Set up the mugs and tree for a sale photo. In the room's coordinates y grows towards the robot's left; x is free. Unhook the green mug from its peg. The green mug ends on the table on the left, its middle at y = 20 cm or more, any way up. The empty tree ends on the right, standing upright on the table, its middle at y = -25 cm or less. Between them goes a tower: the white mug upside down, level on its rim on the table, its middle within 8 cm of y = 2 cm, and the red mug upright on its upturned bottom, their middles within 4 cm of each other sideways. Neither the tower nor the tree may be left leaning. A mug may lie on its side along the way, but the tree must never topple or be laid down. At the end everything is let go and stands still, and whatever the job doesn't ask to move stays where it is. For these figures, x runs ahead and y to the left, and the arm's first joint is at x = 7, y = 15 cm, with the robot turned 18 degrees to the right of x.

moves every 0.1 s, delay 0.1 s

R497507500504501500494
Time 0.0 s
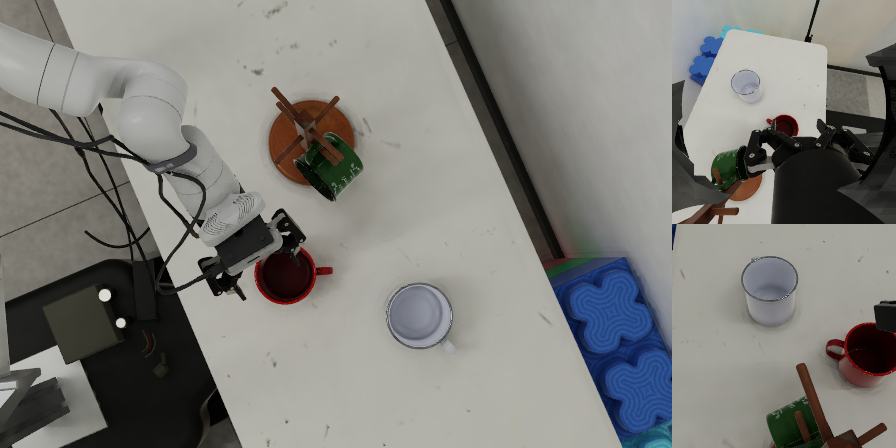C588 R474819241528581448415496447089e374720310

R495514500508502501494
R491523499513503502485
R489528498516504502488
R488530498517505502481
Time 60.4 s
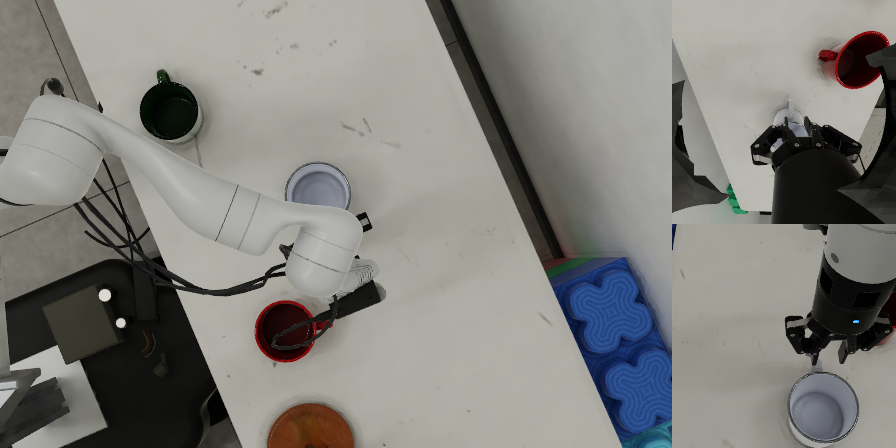C588 R495844258499599511408503461040e423735277

R505502497503501503500
R505502497502501502500
R504503497502501502500
R504502497502501502500
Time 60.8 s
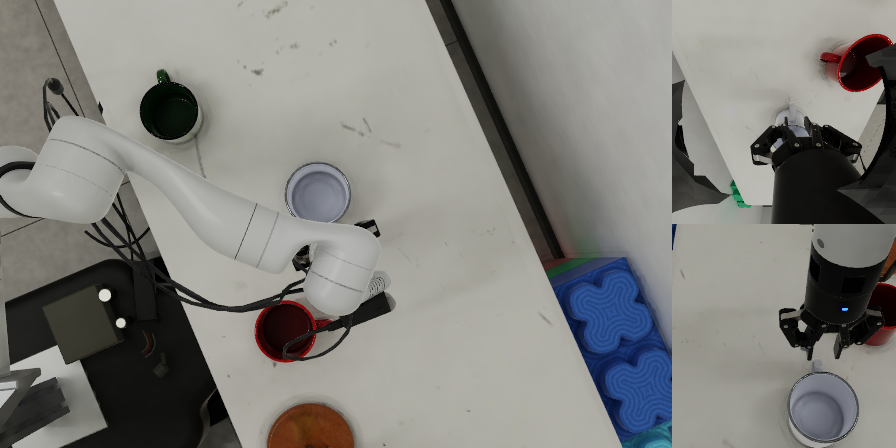C588 R497844257495599514407501462040e428739272

R505502497502501502500
R504502498
R502502499
hold
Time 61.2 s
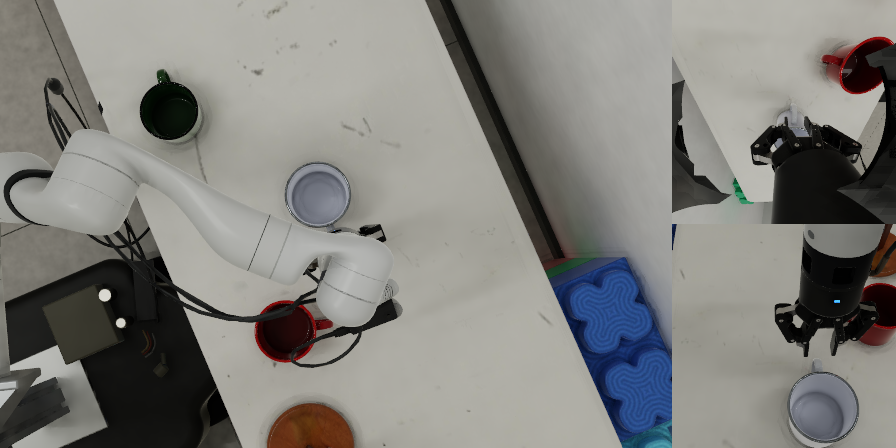C588 R498845256494599516407500463040e430741270

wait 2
R498509501501501500500
R497518502
R497520502
R498517502500501501500
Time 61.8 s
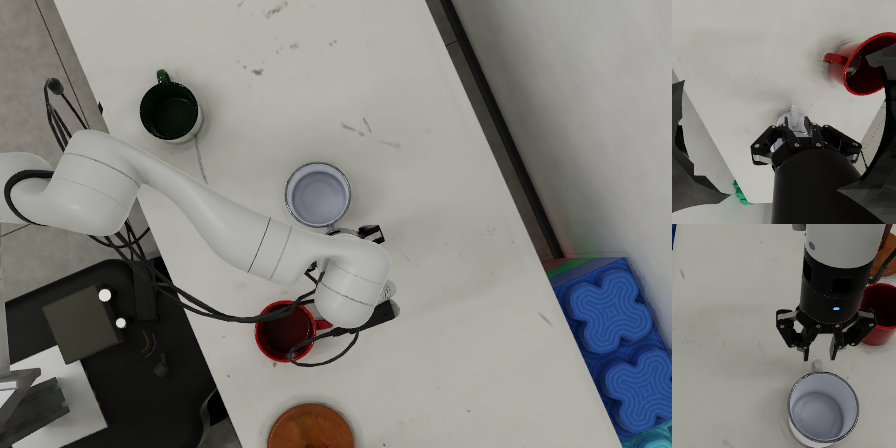C588 R498850257494598517407501464040e431742270

R498514503
R499511502
R499508502
R500507502
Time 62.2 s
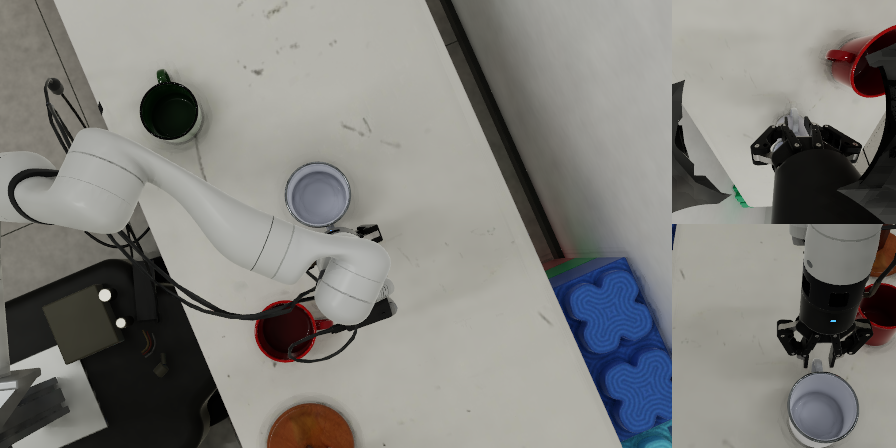C588 R497855257494598517406500465040e432743271

R500506502
R500506501
R499506501
R499505502
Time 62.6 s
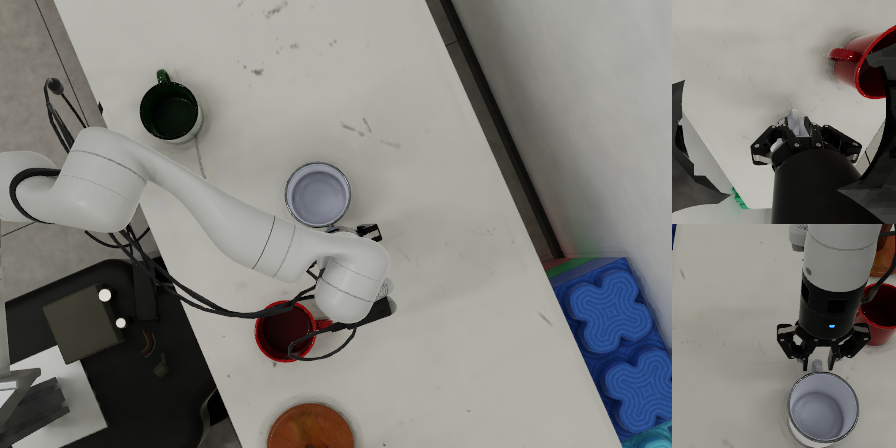C588 R497857258494598517406500465040e432743271

R500505502
R500503501
R500502501500500500460
R500500501500500500460
